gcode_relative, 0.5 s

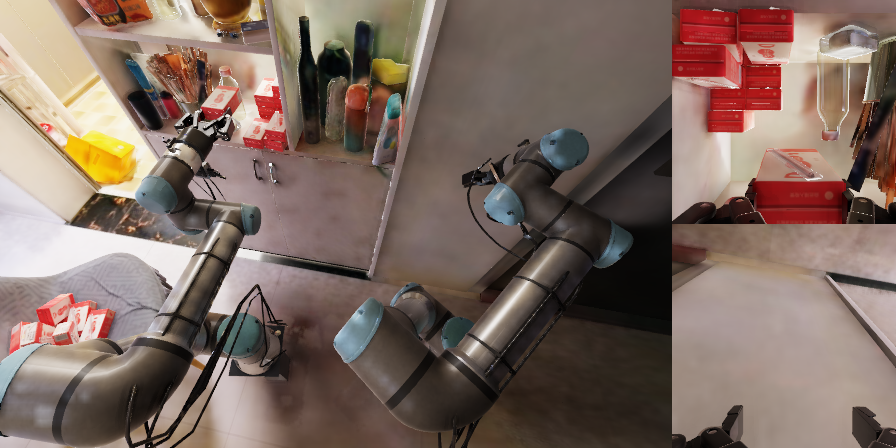R 377 -362 432, 50 1 -87, 1 100 2, 87. L 483 371 583, 99 -17 0, 17 99 0, 61. Camera -191 44 1056, 56 1 -83, 2 -100 1

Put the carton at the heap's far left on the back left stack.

T2 G91 G1 X81.4 Y-34.8 Z-15.3 A0.0 B0.0 C0.9 S21.4
